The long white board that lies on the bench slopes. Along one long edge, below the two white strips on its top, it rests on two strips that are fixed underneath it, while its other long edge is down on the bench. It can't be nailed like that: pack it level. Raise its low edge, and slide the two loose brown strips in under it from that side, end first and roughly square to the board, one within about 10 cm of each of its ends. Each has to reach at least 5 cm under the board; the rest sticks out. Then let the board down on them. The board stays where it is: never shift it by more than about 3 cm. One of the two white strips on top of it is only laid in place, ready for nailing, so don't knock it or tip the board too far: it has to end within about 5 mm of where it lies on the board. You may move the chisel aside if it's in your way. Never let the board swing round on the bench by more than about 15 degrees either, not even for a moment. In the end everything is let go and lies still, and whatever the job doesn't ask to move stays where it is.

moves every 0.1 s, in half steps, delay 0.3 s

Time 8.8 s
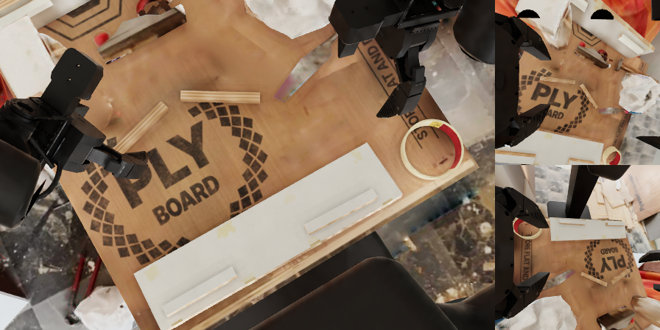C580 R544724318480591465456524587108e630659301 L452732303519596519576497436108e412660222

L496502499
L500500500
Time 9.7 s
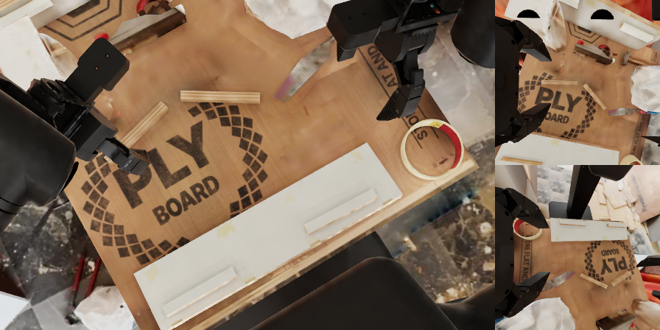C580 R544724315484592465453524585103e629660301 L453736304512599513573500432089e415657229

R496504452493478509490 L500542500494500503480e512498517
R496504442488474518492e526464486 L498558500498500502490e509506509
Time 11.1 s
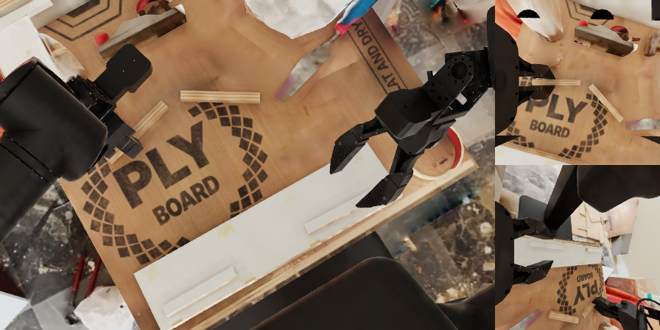C580 R540728282452573451445519582056e636626294 L452750305505600506572500431015e420657235

R500512488498508502500 Le501482506
R500512488498506502500 Le501480506
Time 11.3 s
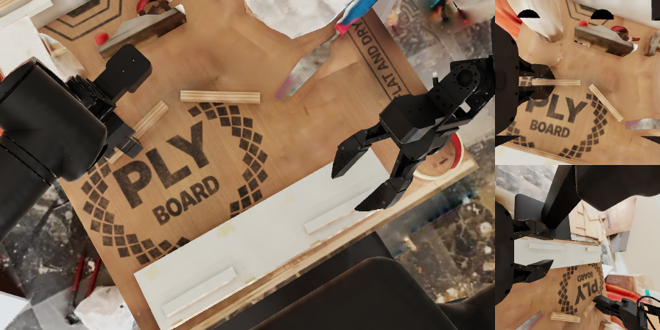C580 R540730281450572452448519583050e636625294 L453750305506600506572500431015e420657235

R501512490496506503500
R498510488496506503500
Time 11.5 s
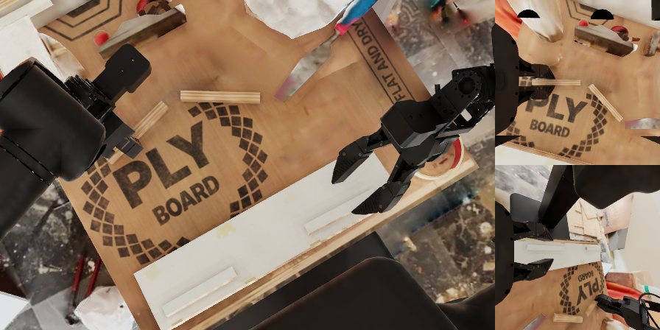C580 R539731280448571453451519585049e636625294 L452750305506600506573500431015e420656236

R501508494
R501504496
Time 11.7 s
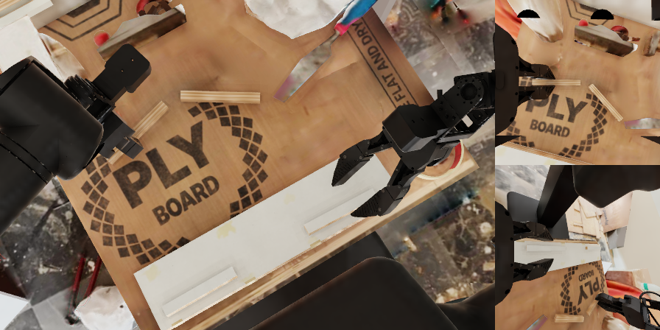C580 R539732279446570454453520586049e636626294 L452750305506600506572500431015e420655236

hold
hold
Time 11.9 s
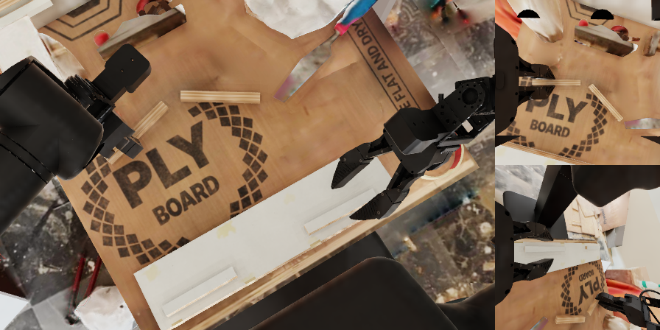C580 R540733278445570454453520586049e636626294 L452750305506600506572500431015e420655236

hold
hold
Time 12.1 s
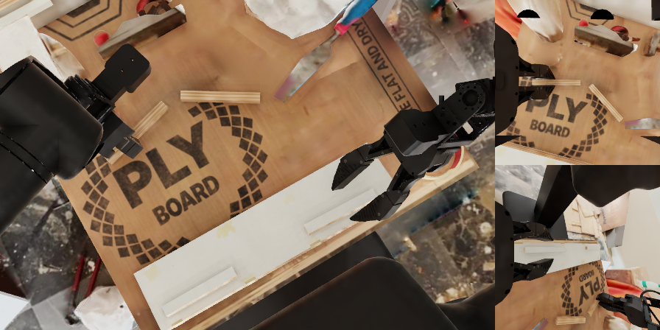C580 R540733278445570454453520586049e636626294 L452750305506600506572500431015e420654236

hold
R497522492500502500488 L500482500500502500490
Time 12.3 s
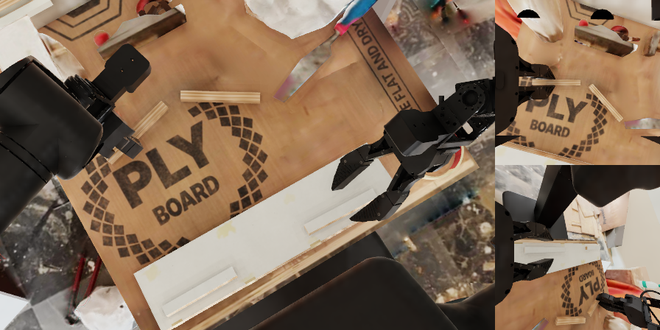C580 R540733278445570454453520586049e636627294 L452750305506600506572500431015e420654236

R492544485500502500488 L500462500500504500490
R498536484498500500482 L500454502500518500490
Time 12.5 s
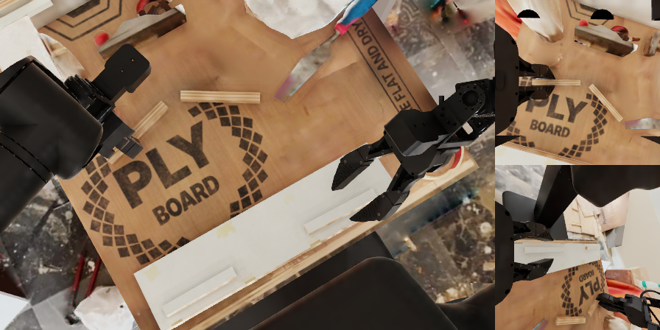C580 R540733278445570454453520586049e636627295 L452750305506600506572500431015e420654236

R501516494498500500487 L498462502502532502490
R502506500500500500486 L498470498502536502490
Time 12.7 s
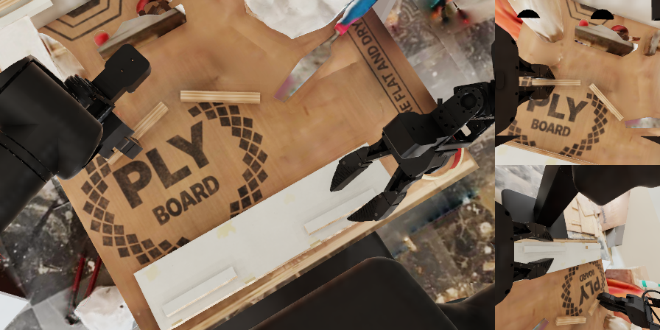C580 R539738277445570455454520587038e637632295 L453746305507600505570499428015e419651236

R500502498500500500492 L497472494500536500490
R500502498500500500490 L497476490500536502490
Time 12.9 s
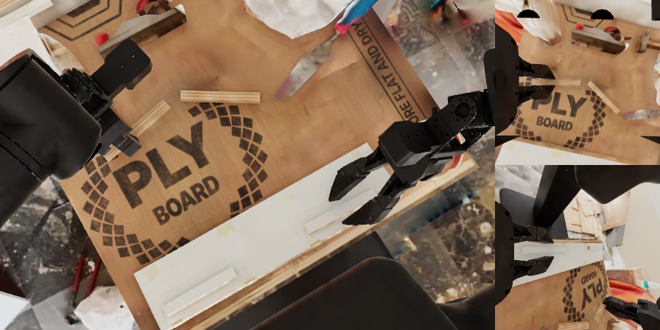C580 R539739276445570455454520587031e637633295 L453744305507600505563500422015e419648236

R500500500500500500493 L498480482500536502490
R500500500500500500489 L501486476500536500490
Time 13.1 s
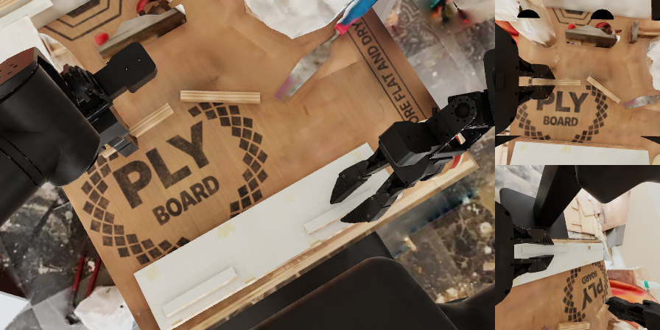C580 R539739276445570455454520587024e637633295 L453741304508600504552499415015e418644235

R500500500500500500492 L501490474500536500490
R500500500500500500483 L502494471500536500490
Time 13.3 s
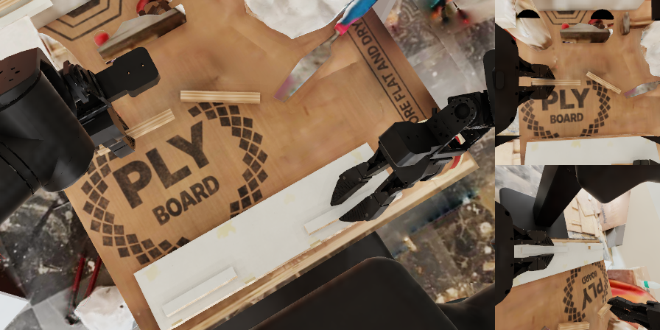C580 R539739276445570455454520587019e637633295 L453739303508600503540500409015e417641234

R500502500500500500484 L502496471500536500490
R500502500500500500484 L500498470500534500490
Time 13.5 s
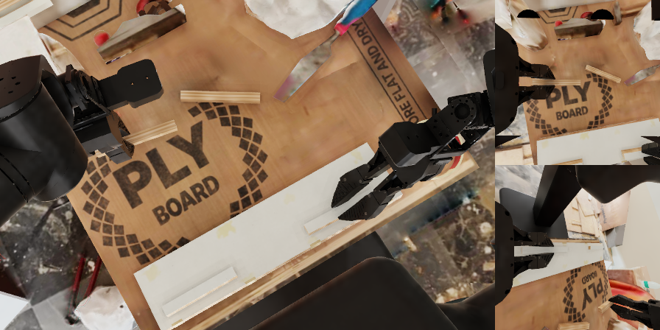C580 R539739276445570455454520586016e637633295 L453739300508600502528500404015e416639232

R500500498502500500490 L502498471500534500490
R502500498504500501490 L502498471500536500490
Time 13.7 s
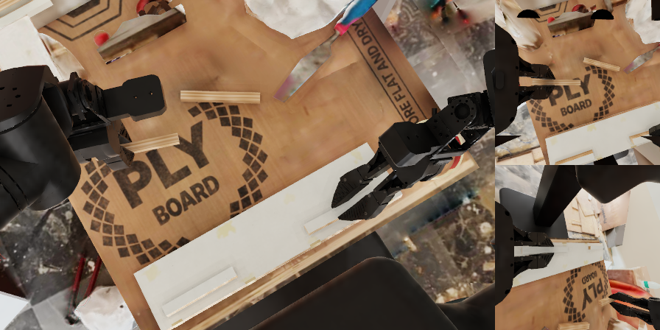C580 R539739276445570455454520586016e637633295 L453738298508600501515500401015e415637230

R504500497506500503490 L500498472500536500490
R503502496509500505490 L501498474500536500490e490506483
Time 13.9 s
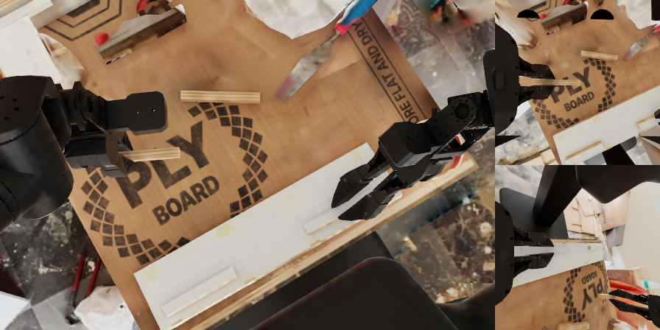C580 R539739276444570455454519587016e637633295 L453739295508600500503500400015e414636228

R503502496511500507490 L501498474500536500490e490508485
R505502493513500506490 L505500475500534498490
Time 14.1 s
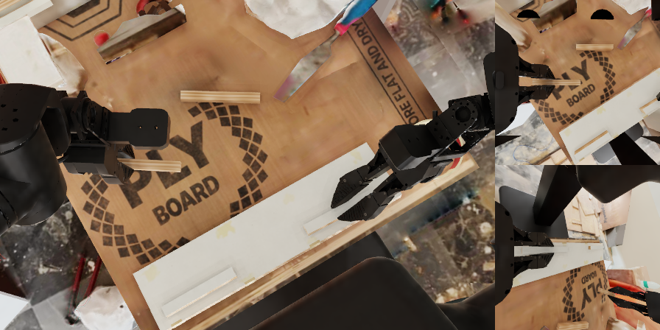C580 R539739276443570457454516587016e637632295 L453739292508600499486500401015e413636226

R507502493513500506490 L503500475498534500490
R507502493513500506490 L499500478500536500490
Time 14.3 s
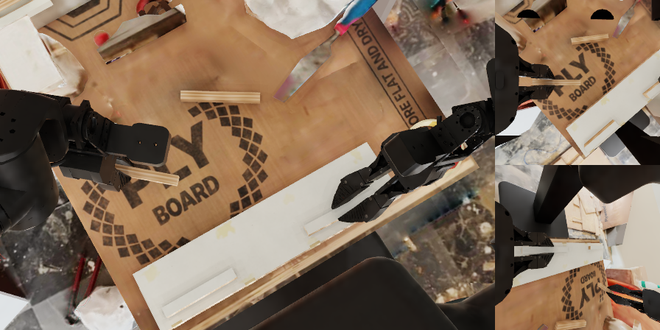C580 R539739275442570459453512588016e637631295 L453739290508600498476500403015e412636225

R507502493513500506490 L497500480500536500490
R507500493511500507490 L497502480500534500490
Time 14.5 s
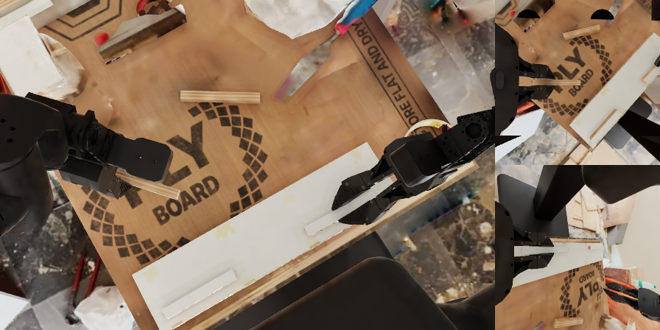C580 R539739275439571464453505588016e637630295 L454739286508600497460500408015e412637225

R507500493511500507490 L498504484500534502490
R505500493511500507490 L500506486500536500490
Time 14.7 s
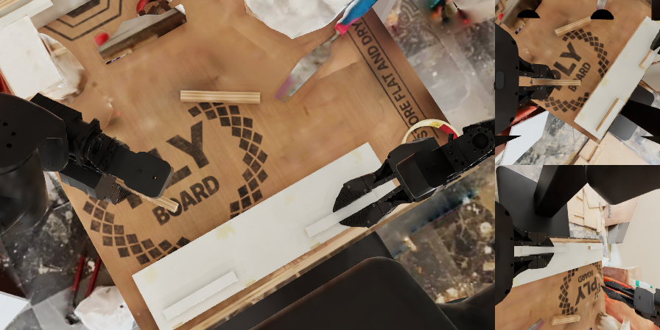C580 R539740274437571467453499588016e637629295 L454740284508600495449500414015e412636225

R505500493511500505490 L502508486500536500490e501514504
R505500493509500505490 L502512488500534500490e501518506
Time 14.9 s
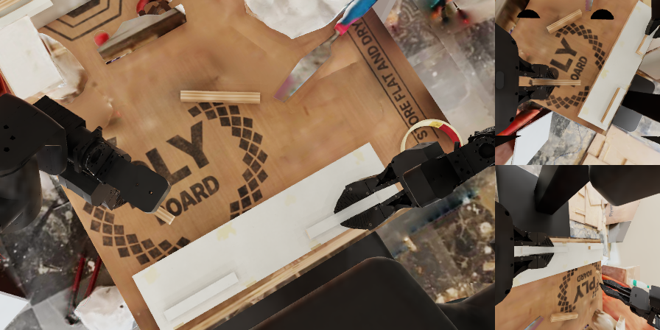C580 R540739274435570470453494588016e637628294 L454740283507600495438500421015e412636225

R505500493506500503490 L506514487500534500490
R503500496504500501490 L505512491502536500490
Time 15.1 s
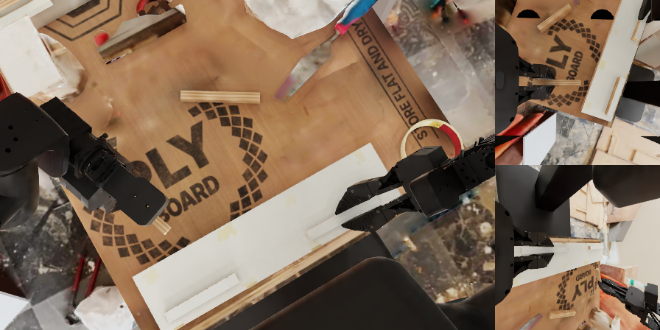C580 R540739273434570473453490588016e637628294 L454741282506600494430500428015e412637225

R504500497504500501490 L505514493500536500490
L503524496500520500490
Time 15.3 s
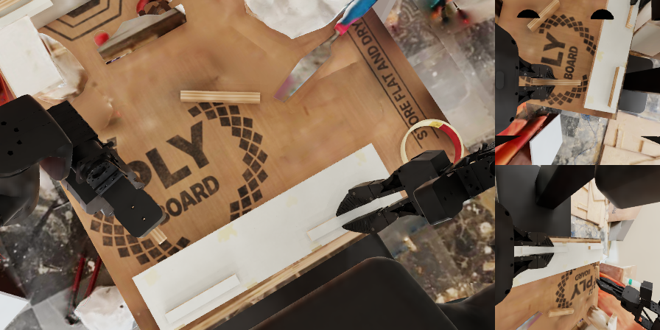C580 R540739273433570475454487588016e637627294 L454742280505600493422499437015e413639226

L504532497
L501524496
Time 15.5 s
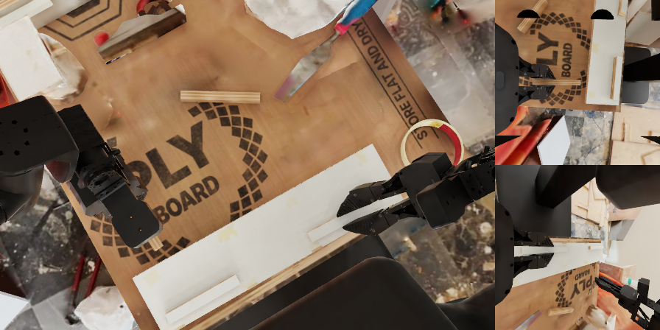C580 R540739273433570476454486587016e637627294 L455744279504600493414500448015e414639228

L505512491
L508508487
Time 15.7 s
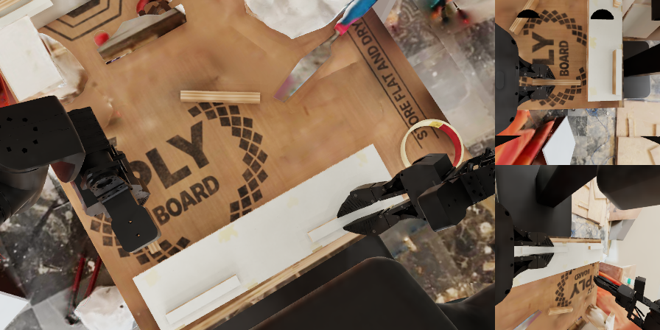C580 R540739273432570476454485587016e637627294 L455747279504600493413500450015e414641229

L508506487
L507502489
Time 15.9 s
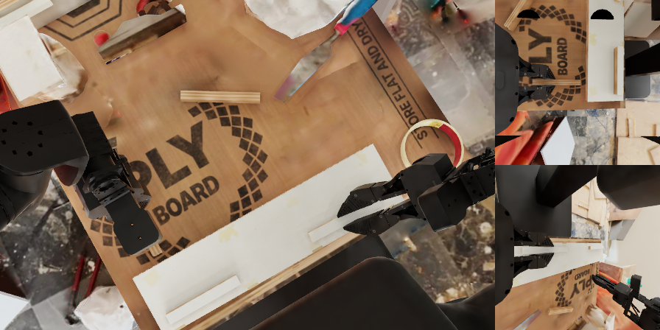C580 R541739273432570476454485587016e637627294 L455749278504600493413500450015e414642229

L507498491
L509498489
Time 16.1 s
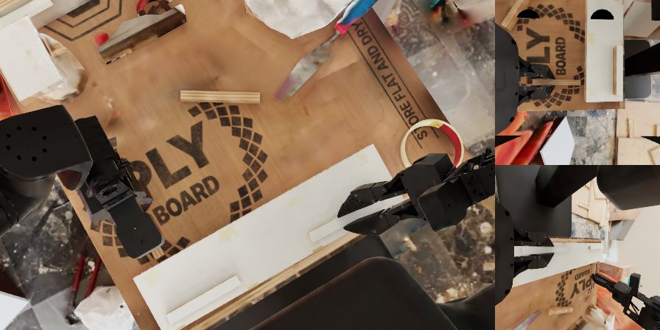C580 R541739273433570476454485587016e637627294 L456749277504600493413500450015e414642229

L507498489
L504496487
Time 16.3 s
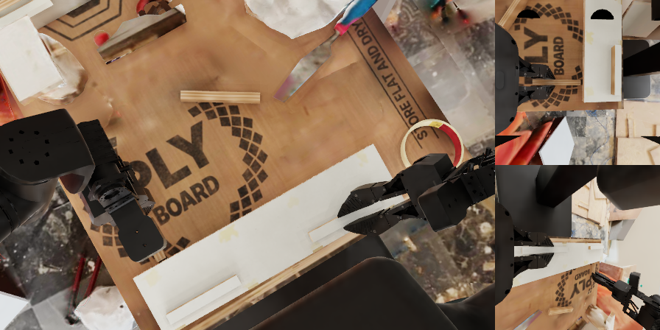C580 R541739273433570476454485587016e637627294 L457750276504600493413500450015e413642228

L503496490e492508489
L501496496e495508493
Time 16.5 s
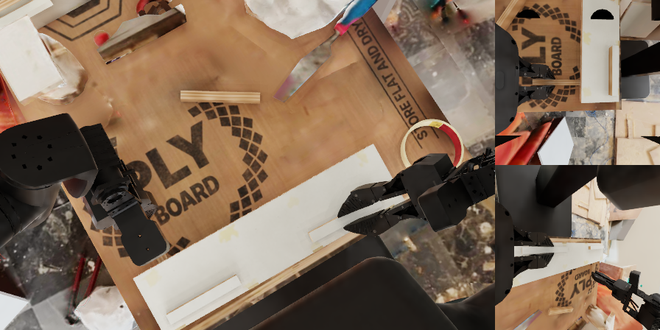C580 R541739273433570476454485587016e637627294 L458750275505600493413500450015e413642227

hold
hold
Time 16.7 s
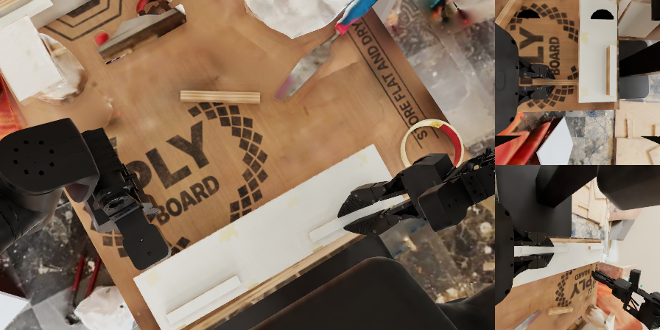C580 R541739273433570476454485587016e637627294 L458749273504600493413500450015e412642226

hold
hold
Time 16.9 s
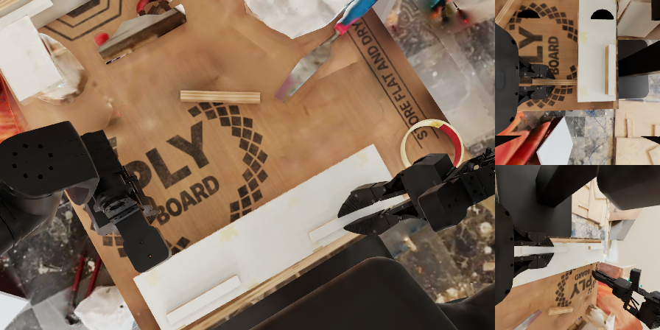C580 R541739273433570476454485587016e637627294 L458749273504600493413500450015e412643226

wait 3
L503500494
L506500487
L513502478
L514502472
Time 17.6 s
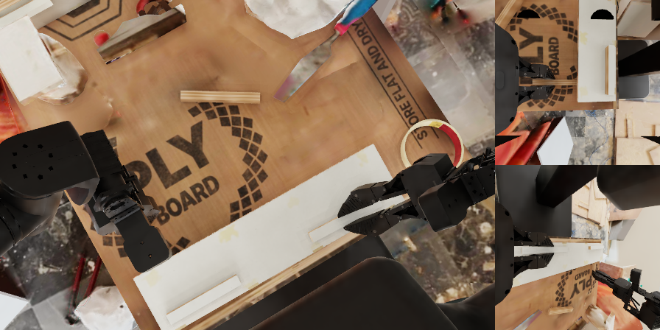C580 R541739273433570476454485587016e637627294 L459749273504600493413500450015e412643226

L516502470
L516500470
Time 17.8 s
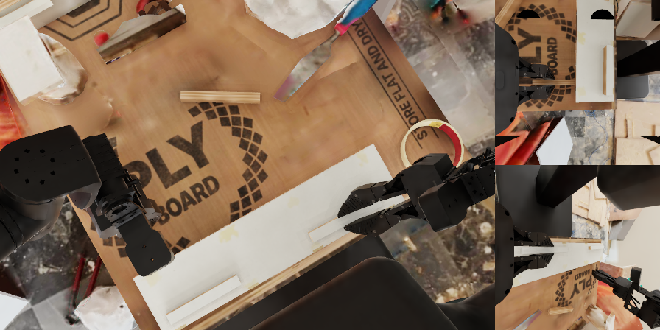C580 R541739273433570476454485587016e637627294 L460749270504600493413500450015e411643224

L516500472
L515500474
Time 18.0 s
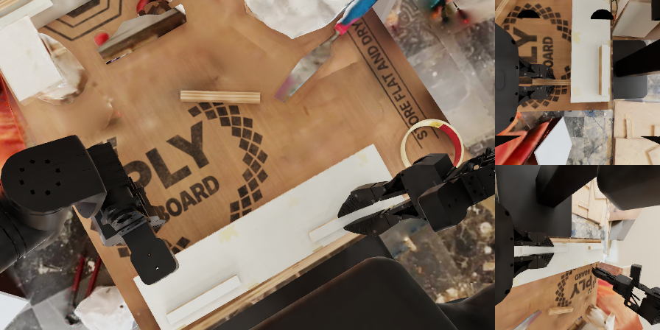C580 R541739273433570476454485587016e637627294 L461750268504600493413500450015e411643223

L509500481
L506502487
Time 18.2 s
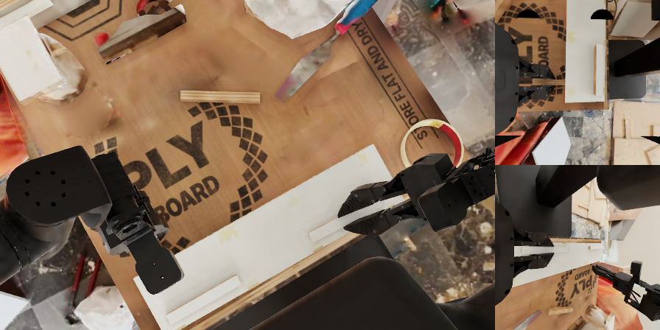C580 R541739273433570476454485587016e637627294 L463750265504600493413500450015e410643222

L501496494504500503490
L500490498511500507490
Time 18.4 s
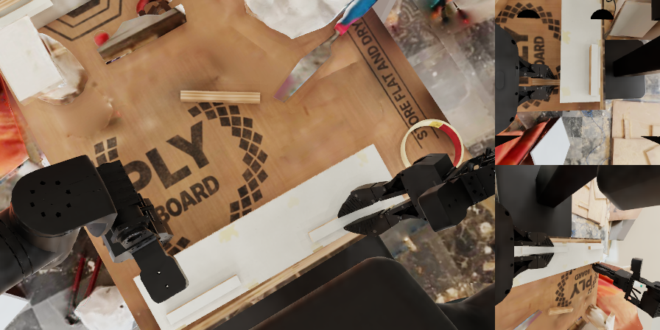C580 R541739273433570476454485587016e637627294 L464750263504600493413500450015e410643221

L502486498513502508490
L503484496513502508490
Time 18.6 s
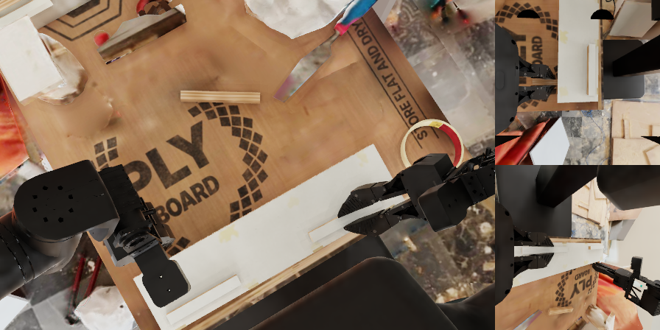C580 R541739273433570476454485587016e637627294 L464749263502600496413500450015e409643220

L503488496511500505490e491506481
L501492496506500503490e494508485
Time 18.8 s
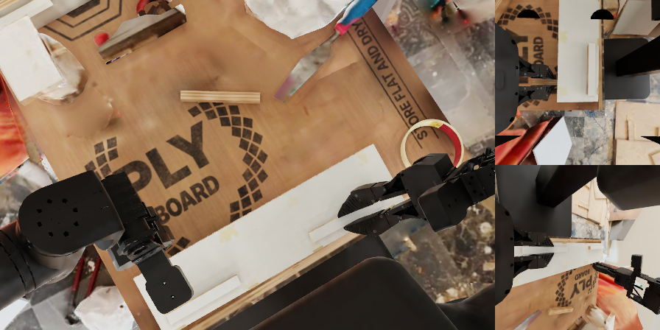C580 R541739273433570476454485587016e637627294 L464748263499600501413500450015e409642219

R500500500500500500509 L504498497
hold
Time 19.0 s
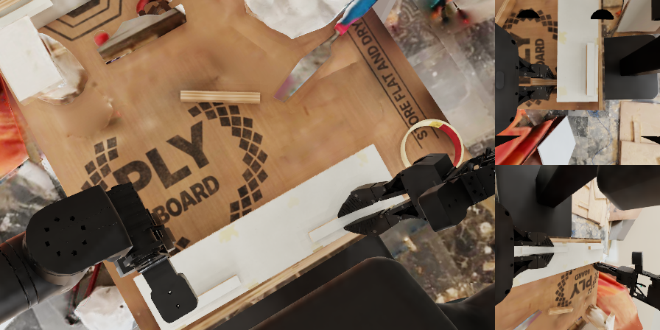C580 R541739273433570476454485587016e637627294 L464747262498600504413500451015e408643217

R500500500500500500516
R500500500500500500516
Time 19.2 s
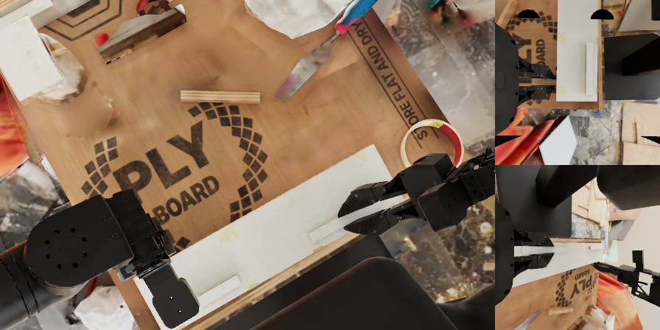C580 R541739273433570476454485587016e637627294 L465747262497600505413500450015e408643216

R498478500498502498529
R498458500498502498521
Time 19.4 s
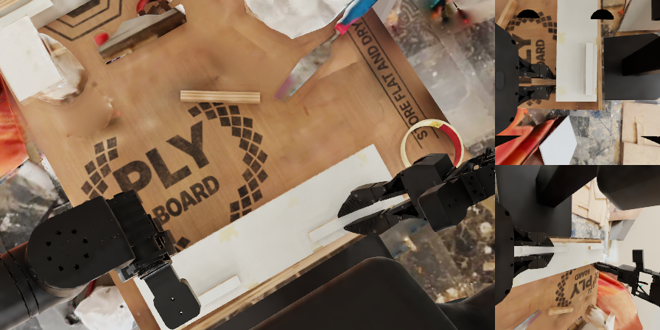C580 R541739273433570476454485587019e637627294 L465747262497600505413500450015e408643216

R495452511489510491514
R492456519480520485505
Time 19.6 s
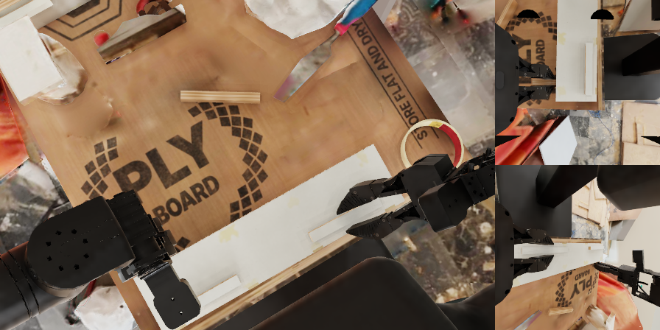C580 R541738272433570475454487588034e636624294 L465747262497600505413500450015e408643216

R483468539481522480500
R478480549481520480500
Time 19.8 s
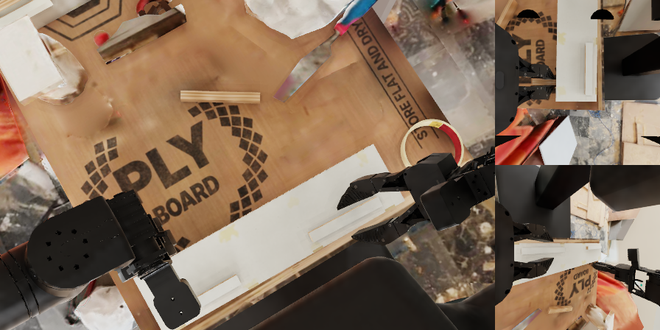C580 R541734272434571474457493590047e635619293 L465747262497600505413500450015e408643216

R473486558485520480500
R470490563487520480500
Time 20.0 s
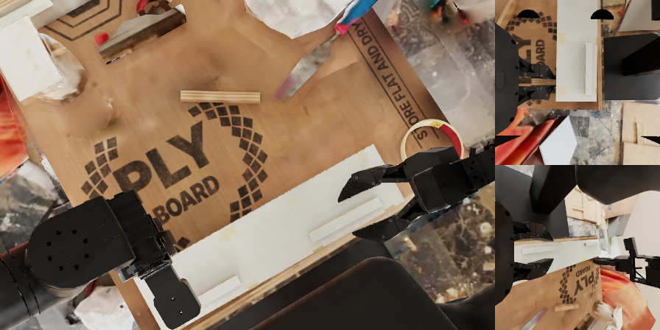C580 R540730276439574473467506594047e634615292 L465747262497600505413500450015e408643217

R466490559491518481500
R464492563495518480500
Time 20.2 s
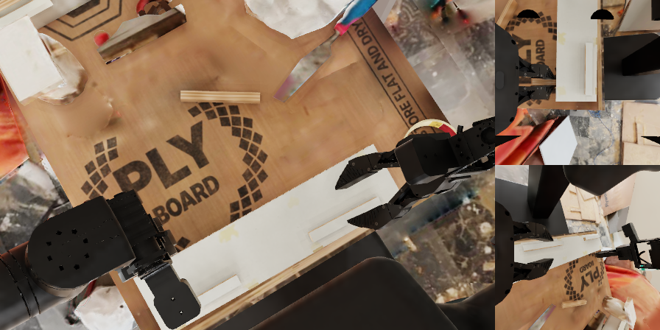C580 R539730281442577473473513595047e634615293 L465747262497600505413500450015e408643217

R465492553500514484500
R466492545503512490500e498574527
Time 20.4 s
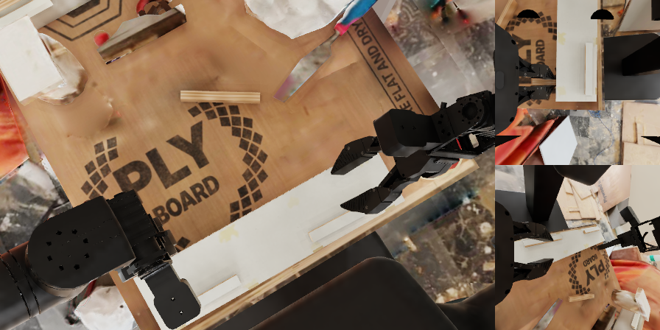C580 R536730286447581473482520596047e634619294 L465747262497600505413500450015e408643217

R468494535503510492500e501608520
R472496532503508492500
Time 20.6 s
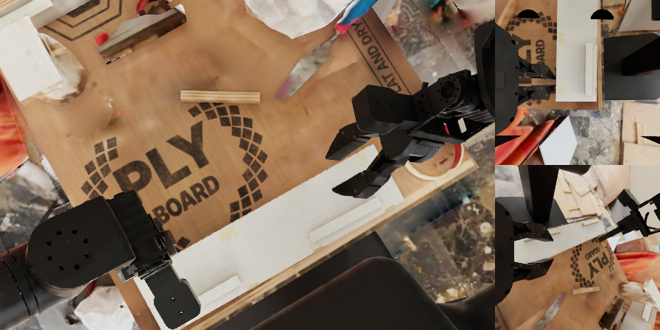C580 R533729292453585476490522597047e634627297 L465747262497600505413500450015e408643217

R469494528503510492500
R479504527504506487500
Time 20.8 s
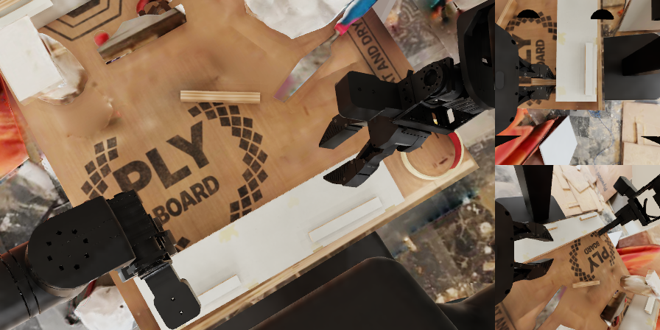C580 R532729295455587478493521597047e633631299 L465747262497600505413500450015e408643217

R472508534508508483500
R458506548513512480500
